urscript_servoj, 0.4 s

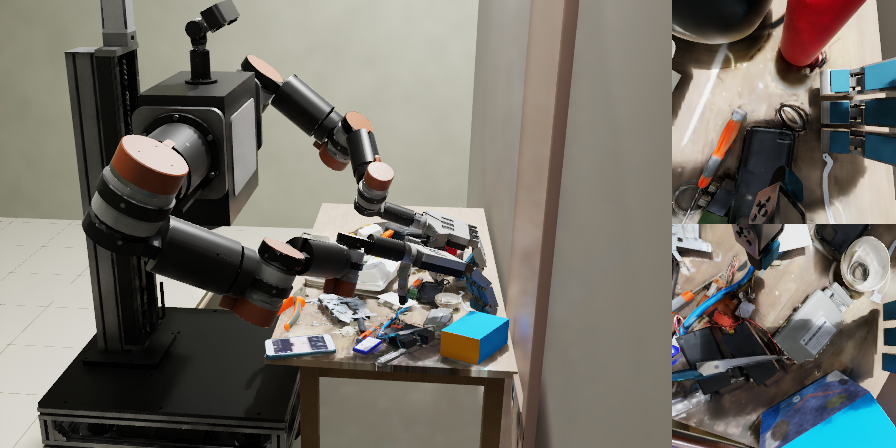R joints 150 -111 -13 35 -13 -34 -85, 514 -1 42, -22 -14 -97, -97 14 20, 141, tips -101 -35 149, -164 -200 127, -135 -220 124, -105 -237 123. L joints -143 -99 -163 -53 -164 -71 72, 568 177 28, -21 6 -98, 83 54 -14, 36, tips -102 65 136, -98 114 135, -71 129 132, -42 139 125. Camera 477 -1714 864, -10 93 -34, 99 10 0
servoj([2.6255, -1.9335, -0.2298, 0.6141, -0.2224, -0.5939, -1.4770]) # right
rq_move(2) # right
set_thumb([-0.101, -0.035, 0.149]) # right
set_index([-0.164, -0.200, 0.127]) # right
set_middle([-0.135, -0.220, 0.124]) # right
set_ring([-0.105, -0.237, 0.123]) # right
servoj([-2.5012, -1.7236, -2.8383, -0.9334, -2.8705, -1.2344, 1.2483]) # left
rq_move(192) # left
set_thumb([-0.102, 0.065, 0.136]) # left
set_index([-0.098, 0.114, 0.135]) # left
set_middle([-0.071, 0.129, 0.132]) # left
set_ring([-0.042, 0.139, 0.125]) # left

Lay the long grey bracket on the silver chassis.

servoj([2.6211, -1.9407, -0.2406, 0.5902, -0.2318, -0.5793, -1.4587]) # right
rq_move(1) # right
servoj([-2.4920, -1.7380, -2.8453, -0.9031, -2.8615, -1.2191, 1.2479]) # left
rq_move(184) # left
set_index([-0.098, 0.114, 0.134]) # left
